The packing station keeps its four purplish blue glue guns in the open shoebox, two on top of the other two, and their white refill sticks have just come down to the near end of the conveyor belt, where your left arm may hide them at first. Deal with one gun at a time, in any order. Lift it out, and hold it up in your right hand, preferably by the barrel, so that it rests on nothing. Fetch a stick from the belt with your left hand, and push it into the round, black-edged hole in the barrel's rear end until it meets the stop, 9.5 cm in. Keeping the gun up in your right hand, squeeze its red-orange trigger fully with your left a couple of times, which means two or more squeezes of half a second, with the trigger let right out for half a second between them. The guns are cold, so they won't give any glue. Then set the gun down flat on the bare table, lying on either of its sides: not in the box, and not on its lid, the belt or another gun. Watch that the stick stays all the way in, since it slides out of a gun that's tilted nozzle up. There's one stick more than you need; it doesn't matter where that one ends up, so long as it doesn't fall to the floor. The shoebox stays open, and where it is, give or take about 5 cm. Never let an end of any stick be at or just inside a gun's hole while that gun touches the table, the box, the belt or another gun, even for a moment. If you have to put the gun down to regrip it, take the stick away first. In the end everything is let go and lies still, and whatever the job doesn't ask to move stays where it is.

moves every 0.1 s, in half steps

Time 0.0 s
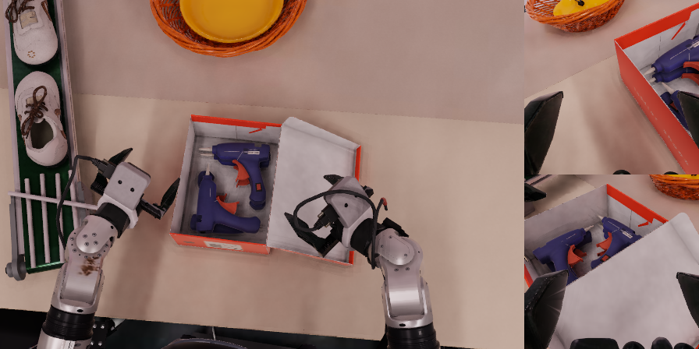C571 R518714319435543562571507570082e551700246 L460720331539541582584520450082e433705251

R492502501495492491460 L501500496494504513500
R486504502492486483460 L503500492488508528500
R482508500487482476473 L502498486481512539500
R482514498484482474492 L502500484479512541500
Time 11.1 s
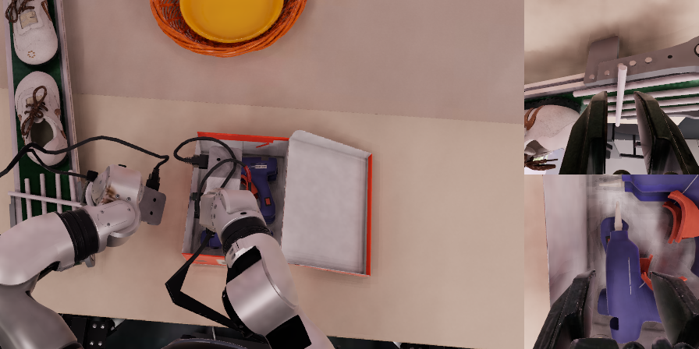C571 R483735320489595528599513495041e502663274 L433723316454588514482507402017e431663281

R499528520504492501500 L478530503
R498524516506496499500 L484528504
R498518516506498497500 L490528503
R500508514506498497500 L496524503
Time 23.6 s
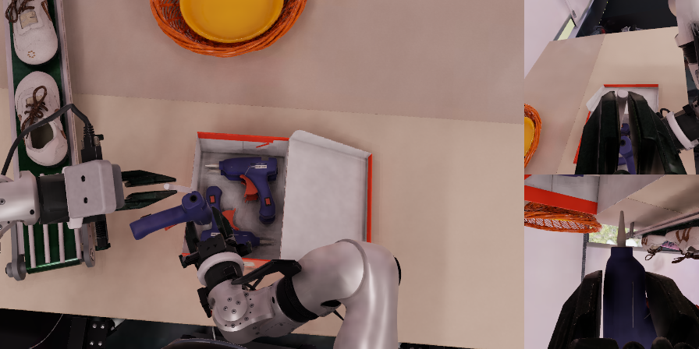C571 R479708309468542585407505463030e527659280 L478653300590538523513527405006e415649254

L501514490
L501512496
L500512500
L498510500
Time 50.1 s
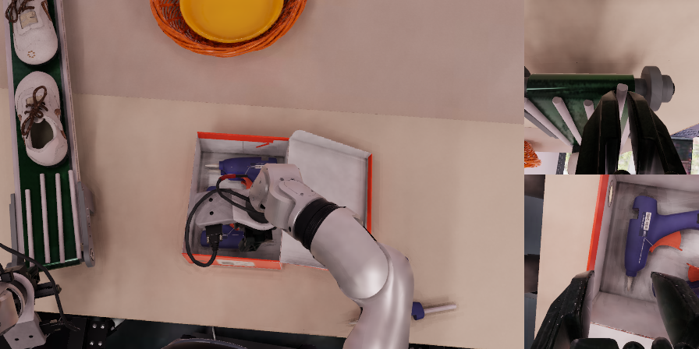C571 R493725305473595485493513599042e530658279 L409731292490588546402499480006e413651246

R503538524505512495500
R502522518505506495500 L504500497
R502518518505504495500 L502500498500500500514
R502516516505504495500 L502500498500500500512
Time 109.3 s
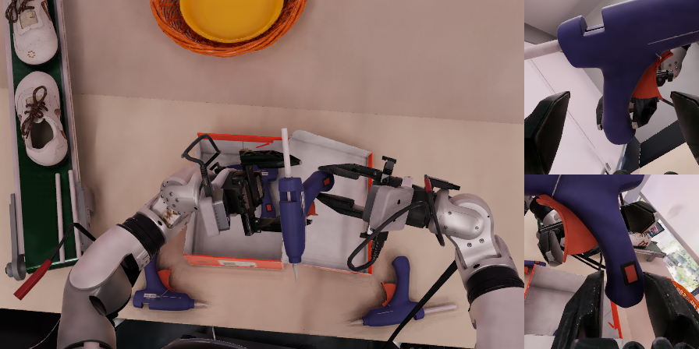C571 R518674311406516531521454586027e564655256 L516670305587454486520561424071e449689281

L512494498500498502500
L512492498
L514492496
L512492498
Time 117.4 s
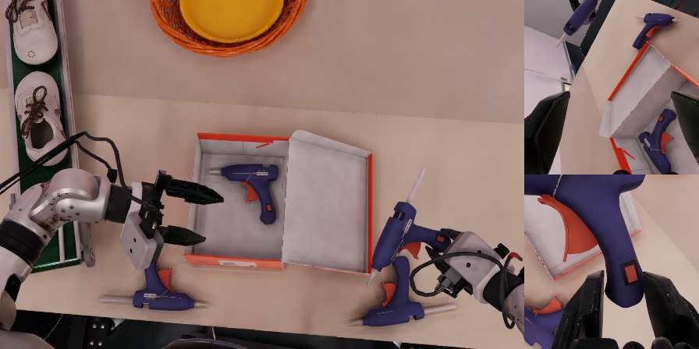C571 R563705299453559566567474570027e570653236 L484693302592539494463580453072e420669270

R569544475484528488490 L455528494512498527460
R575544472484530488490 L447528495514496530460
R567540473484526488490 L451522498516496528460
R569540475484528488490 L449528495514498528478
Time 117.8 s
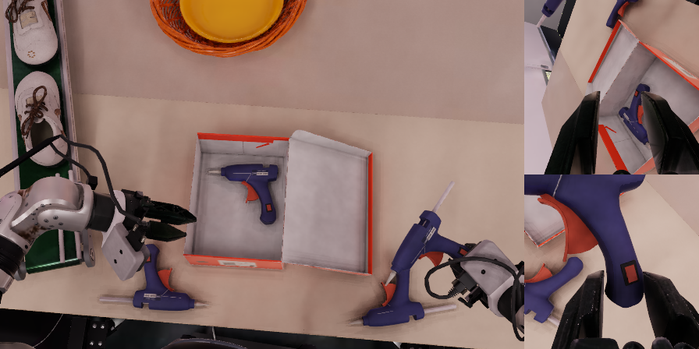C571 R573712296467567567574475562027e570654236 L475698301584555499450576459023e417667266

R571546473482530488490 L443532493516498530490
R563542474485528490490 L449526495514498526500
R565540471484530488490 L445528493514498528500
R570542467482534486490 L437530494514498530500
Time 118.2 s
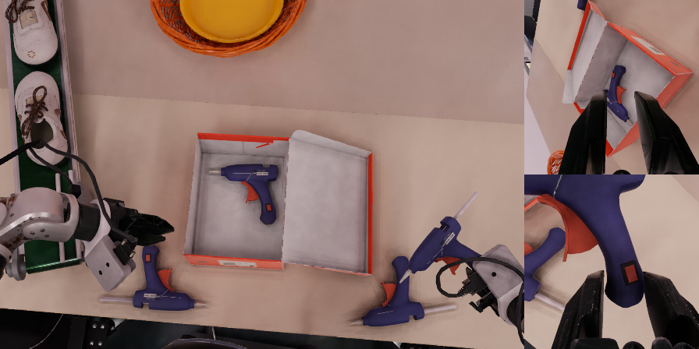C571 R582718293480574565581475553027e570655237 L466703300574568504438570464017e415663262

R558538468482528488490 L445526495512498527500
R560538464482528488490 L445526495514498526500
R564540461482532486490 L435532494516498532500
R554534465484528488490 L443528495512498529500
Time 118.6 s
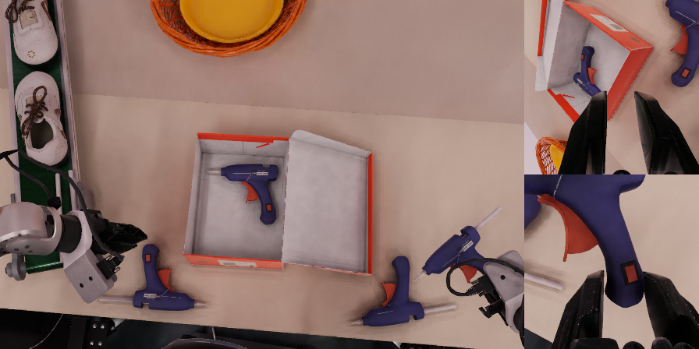C571 R590724289495580560587474543027e570656238 L456708298561579511427561469017e414659257

R552532465482530488490 L443528497514500528500
R554536463480532486490 L435532496514498532500
R544532466482526488490 L441526498512496527500
R540530468482528488490 L439524500514498528500
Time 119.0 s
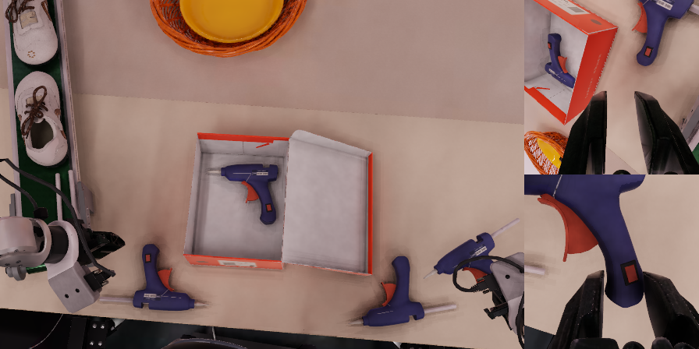C571 R596729287507584554590471532027e570657240 L447712298548586517418551474017e414655254

R542532466480534486490 L429526499516498532500
R534528469482528488490 L435524496512498529500
R526528470482530488490 L435524498512498531500
R525526475480532486490 L431526499512498533500
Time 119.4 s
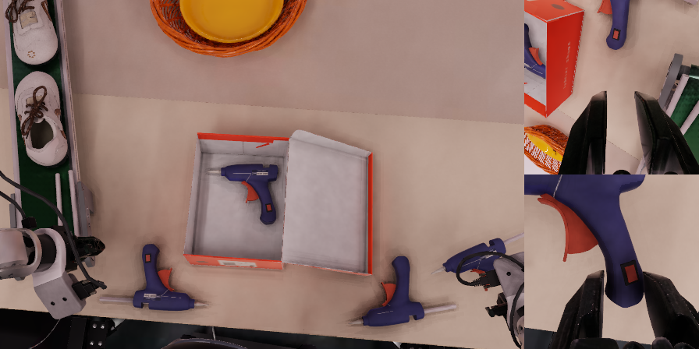C571 R600733285521587544592468520027e570658242 L438715297534591524411539478017e414651251

R517524478483526490490 L439522496510496529500
R515534478488514498490 L445522497512496529500
R516542480493508505490 L447522497512496529500
R515544488495504507490 L445522497512498531500
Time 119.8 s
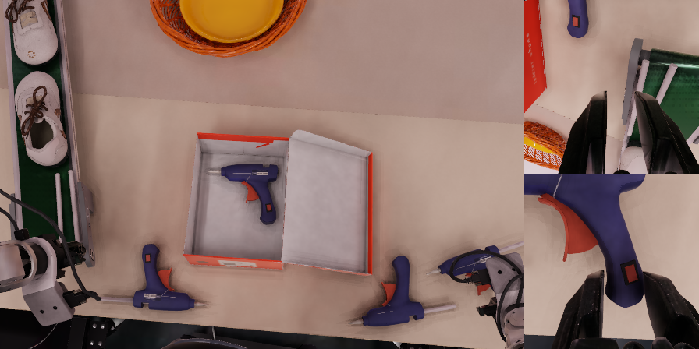C571 R599741283522590536594471516027e569662246 L430718297520593531406527480017e415648248

R519518491 L462514499507498519500
R519512491498504500490 L463512497507498519500
R519512487496504501490 L463514497507498521500
R518516485496504501490 L461516495509498525500
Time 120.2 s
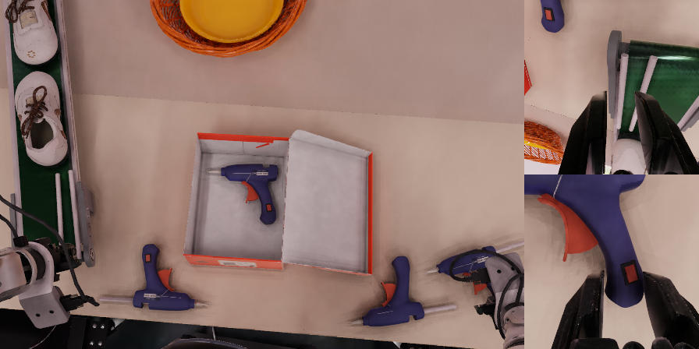C571 R599744284519591536595474516027e569666247 L426719297511592537403519482017e415647248

R518512485 L465514496507498523500
R517510488498502498490 L467510496505496520500
R517508488 L471512496507498521500
R518506485496502499490 L471514496510498527500
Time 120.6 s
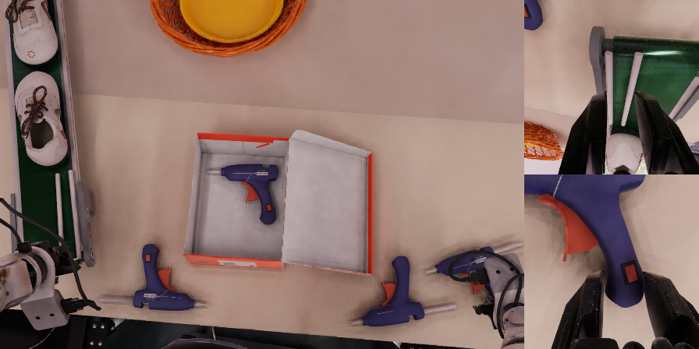C571 R599746284517592536596476516027e568669248 L423721297502591541402510483017e415647247

R518506484 L471514496512498531500
R518504484 L475510497509498523500
R516502484 L481508496504498514500
R514502482496502497490 L483504494501498508500
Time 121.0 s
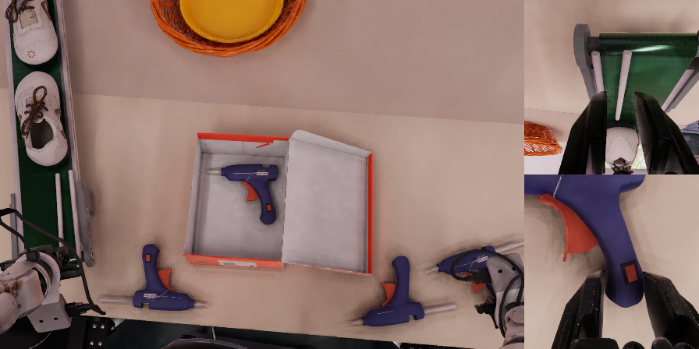C571 R600747284517591537596476515027e568670248 L422722298493588547401502483017e415647247

R514502482496502497490 L485506494
R514502482496502497490 L485504492
R512502482494502497490 L483504494497498504500
R510502485 L487502496
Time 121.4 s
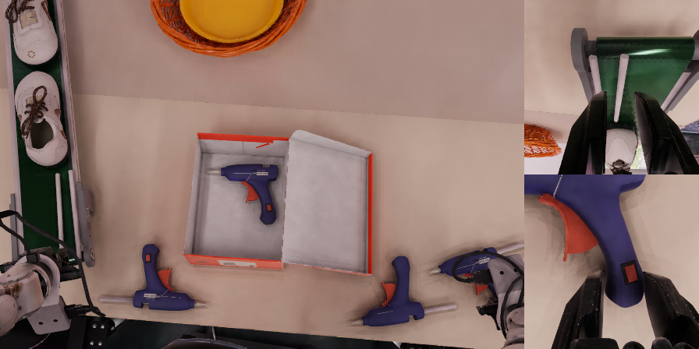C571 R601747284518591536596475515027e568670248 L421722297492589546402500483017e415647247

R506502487 L492502497
R503502492 L494500499
R501502496
R501502496
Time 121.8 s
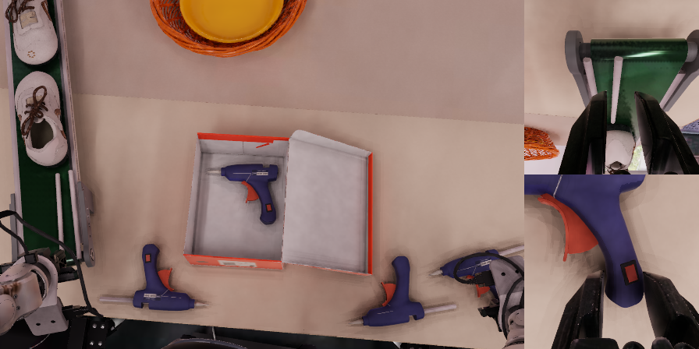C571 R602747283518592535596475515027e568670248 L420722297491589545402499482017e415647247

R501502496
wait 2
R500502498500500500514
R500502498500500500514
R498500500500500500512
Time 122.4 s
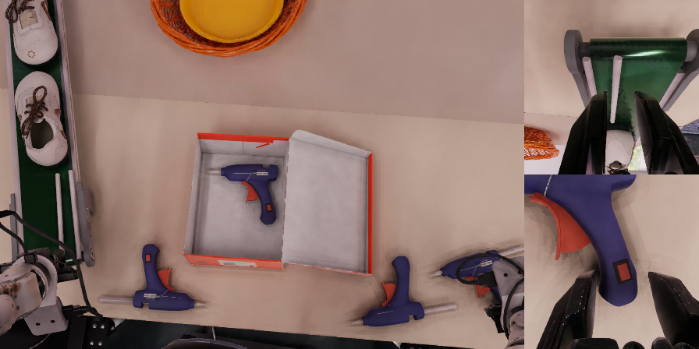C571 R603746283520591536595473514039e568670248 L420722297491589545402499482017e415647247

R494502499
R492504499
R494504501
R494502501
R494472501 L499516508
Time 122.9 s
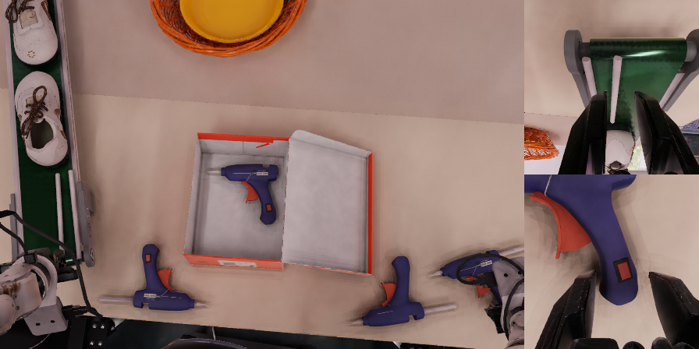C571 R602746282519592535596475514039e568669248 L420723297492589545402500482017e415647248

R494442501 L500530516500502500500
R502428502 L498536518
R492434519502494500496 L496526513
R476442535498488502500 L495518507
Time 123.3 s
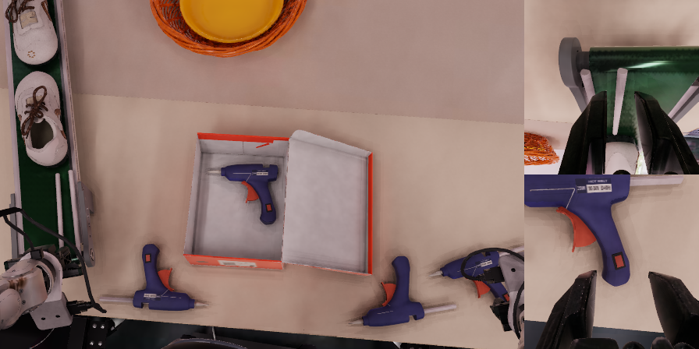C571 R600736283516593534596478516038e569660245 L420728299492589545401500483017e414652250

R470444548501486504500 L498514502
R467452553500490502500 L500512502
R459458560502494500500 L502510502
R454458567504494499500 L502510502
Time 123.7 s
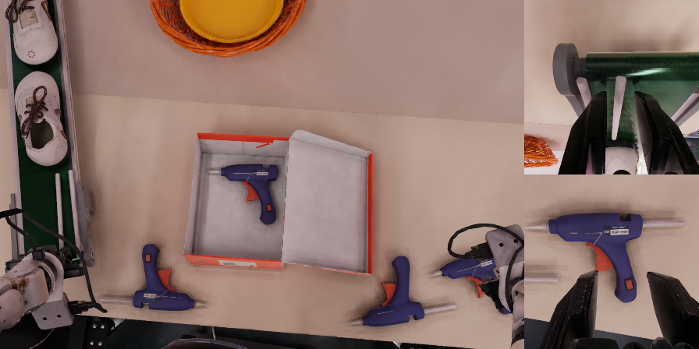C571 R593729291511594532596481522036e568655247 L420730299492589545401500483017e413654251

R449462571506496499500 L502508500
R449464571506498499500 L502506500
R443464572506498501500
R438464569508500501500
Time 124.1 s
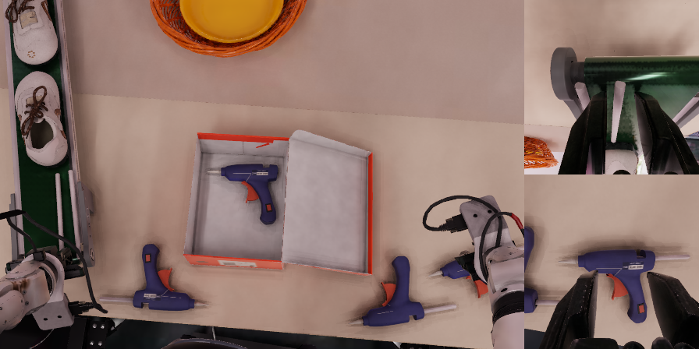C571 R583725300510594531595481525036e566654251 L420731299492589545401499483017e413654251

R432466565510500501500
R428468564510500501500
R423468562510500503500 L502502500500502500483
R422468563510502503500 L502502502500502500483
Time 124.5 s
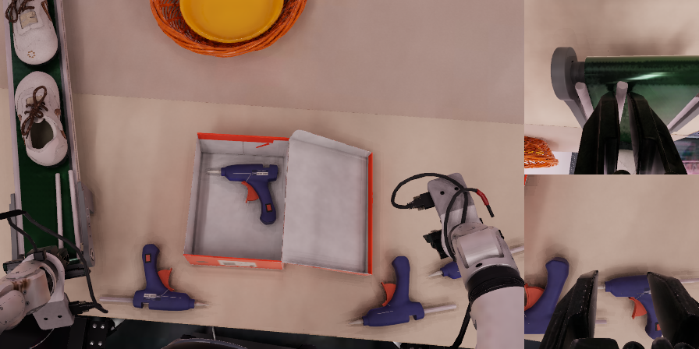C571 R572723307510595531595482525036e563653257 L420731299492589546401499483006e413654251

R421468561510502503500 L502502500500502500494
R419468561510502503500
R421468561512504500500
R421468561514504500500
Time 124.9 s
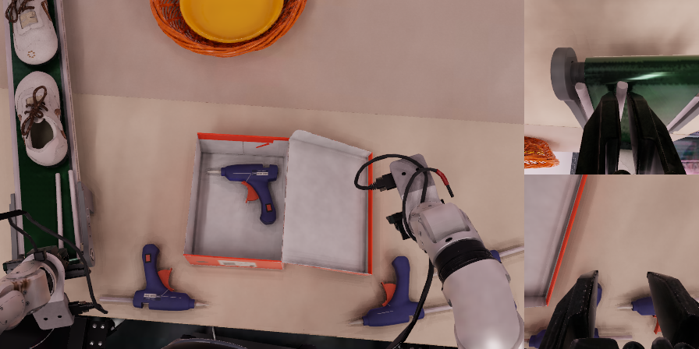C571 R559722313510595531595481525036e559653263 L420731299492588546401499484005e413654251

R419468561514506502500e474516534 L502500498
R419466559512506502500e470522534 L501498496
R417462561515506504500 L501496496
R415460558515506504500 L501496490
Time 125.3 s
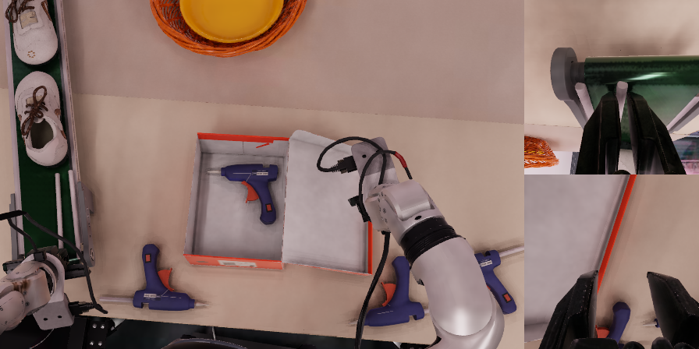C571 R545721320512594532595480523036e553658270 L420731299492588546401499484005e413654251

R416468551515508504500 L502496482
R414468550513508504500 L503496479
R413466546515508504500 L506498481
R415468541514510502500 L506498483
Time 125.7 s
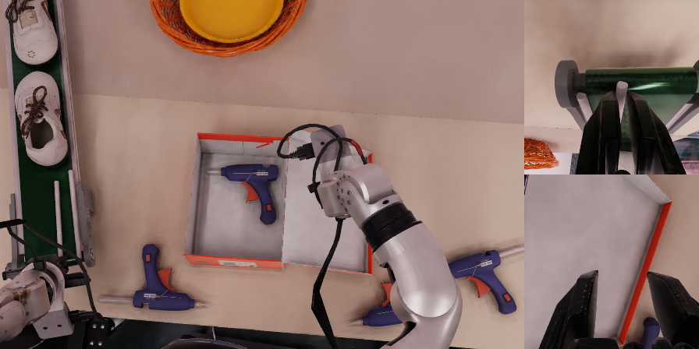C571 R530721324513593533596480520036e545665275 L420731296491589546401499484005e413653250

R416472535514512502500 L504498483
R416472533514514502500 L502500488
R421476531514514502500 L501500496
R419480529512514502500
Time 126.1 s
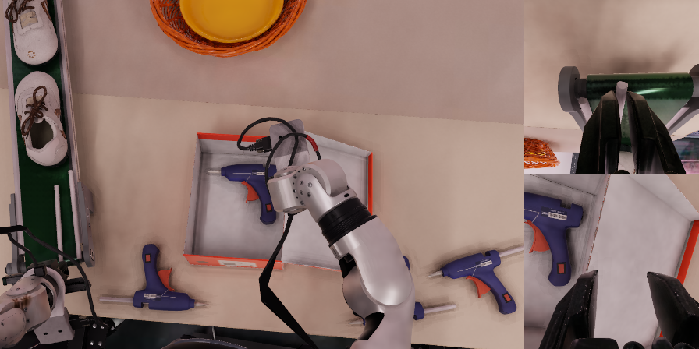C571 R517721327514592535597479516036e535671278 L420731294491588546401499484005e413652250

R423486526514522500500
R422494520518530498500
R446494517516526500500e435514496
R476504505512526498500 L502500498500500500514
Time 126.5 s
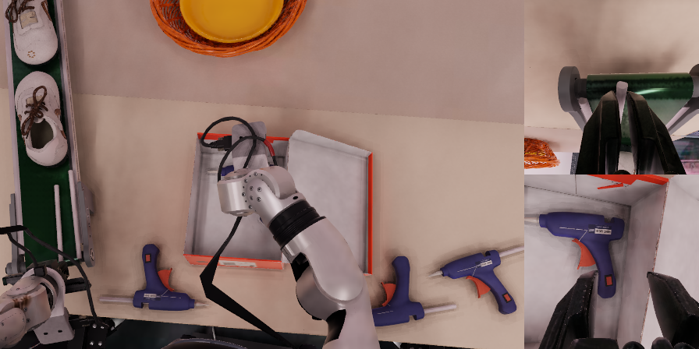C571 R503724327520591537598478502036e521674278 L420731294491588546401499484006e413652250

R503518496507526495500 L500500498500500500512
R502526488505524495500 L500500498500500500509
R495518491508518497500
R494510497508514497500
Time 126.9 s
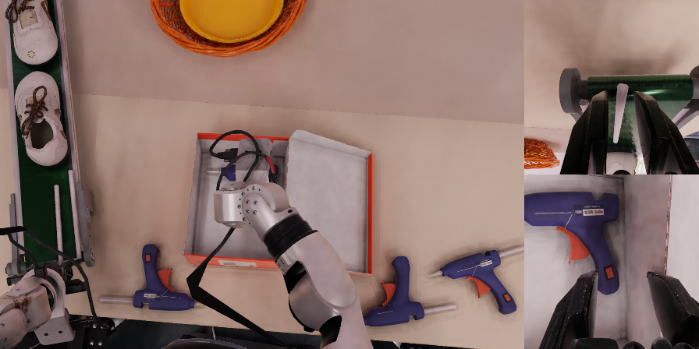C571 R504732323527591532596475490036e520680276 L421731294491588546401499484016e413652250

R495498505510508499500e489518491
R495496505508506497500e487516492
R499494506508508497500
R497490508508508497500
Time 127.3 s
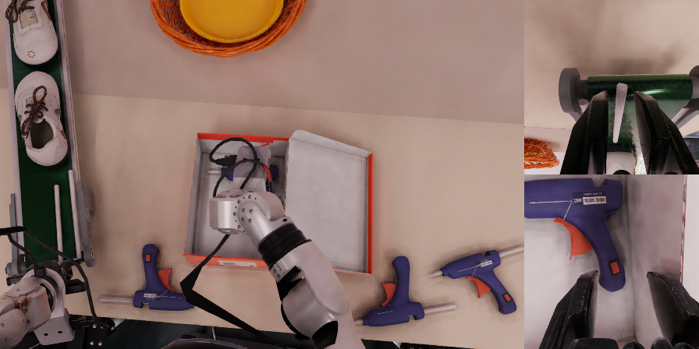C571 R504735322529590532596474487036e518683275 L421731294491588546401499484016e413652250

R501496506508508497500
R499496506508506499500
R497496506508506499500
R495494507508506499500
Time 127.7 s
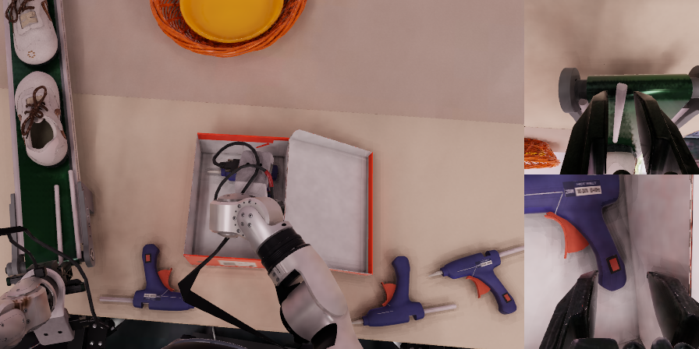C571 R505738320531590530595474482036e518685274 L420731294491588546401499484016e413652250

R495490509508504497500
R495486511506502497500
R496482513506500497500
R496482515508500499500
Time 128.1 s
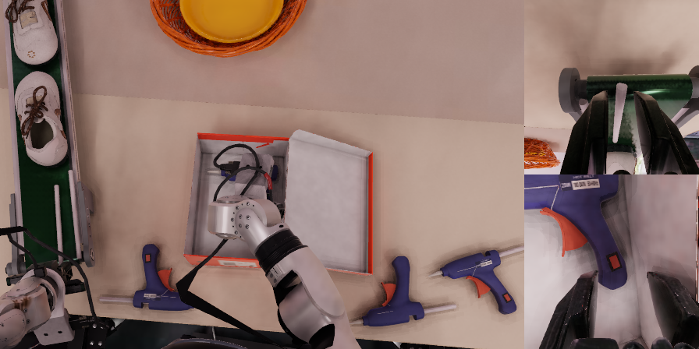C571 R505738319532590529594473481036e517685273 L420731294491588546401499484016e413652250

R494482515508500499500
R494480515508500499500
R495484511506500499500
R499492504
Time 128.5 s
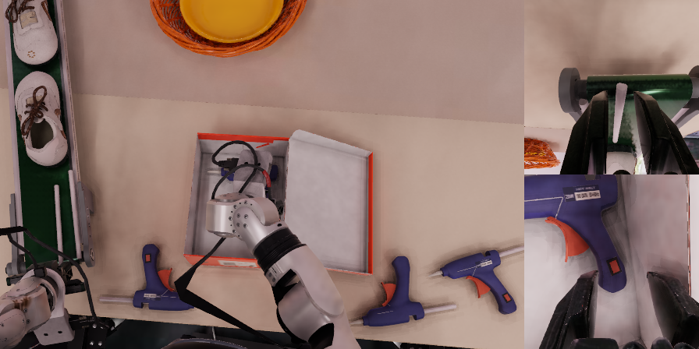C571 R504737321533589531594473480036e517685274 L420731294491588546401499484016e413652250

R497494504
hold
hold
hold
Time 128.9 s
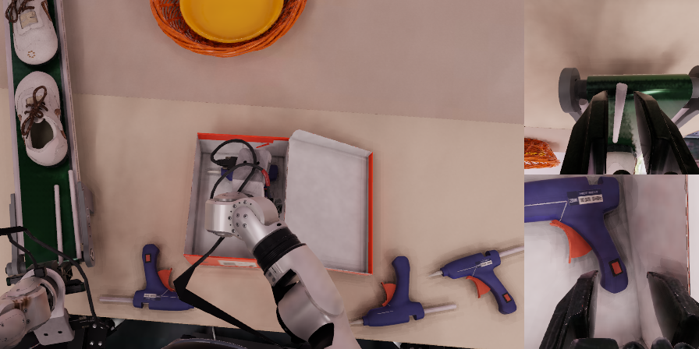C571 R504736321532589532594473480036e517685273 L420731294491588546401499484016e413652250

hold
R504510497507500495500 L500504500
R505522495515498488500 L500508500
R505528495522496483500 L500508500
R506524499524496481500 L500506500
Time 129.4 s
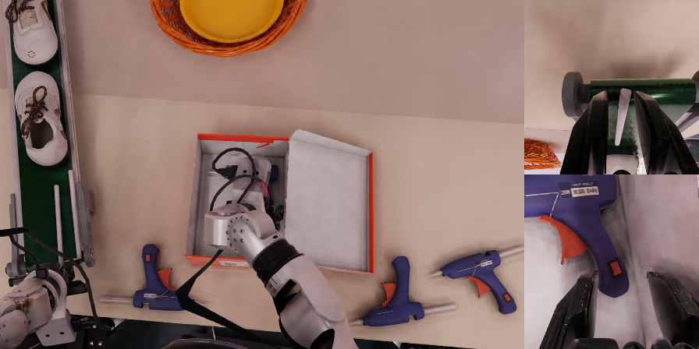C571 R505740320537584539593469478036e517689271 L421732293492589546401499484016e413653250

R504522499517496488500
R502522502509498493500
R498520500
R504520497
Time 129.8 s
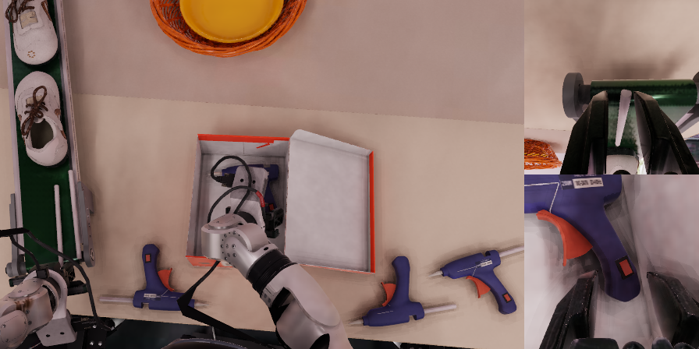C571 R506744320540581543591467477036e516691270 L421732293492588546401500484016e413653250

R502512500
R500508500
R500506500
hold
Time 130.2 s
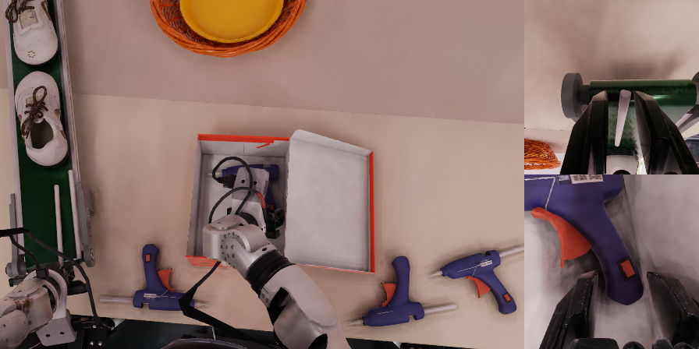C571 R506745320540581543591467477036e516691269 L421732294492588546401499484016e413653250

R498502498500498498465 L500500500500498500484
R498500498500498498465 L500500500500498500484
R498500498500498500473 L500500500500500500495
R498500500500498500473 L502500500500500498495
